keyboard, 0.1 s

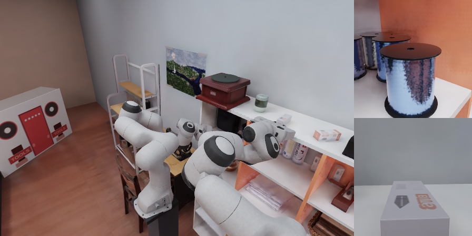R 541 522 910, 79 16 59, 60 1 -80, 36. L 274 770 1170, 93 33 -16, -17 0 -99, 77. Camera 842, 0 47 88, 100 0 0

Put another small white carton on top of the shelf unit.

R> x4
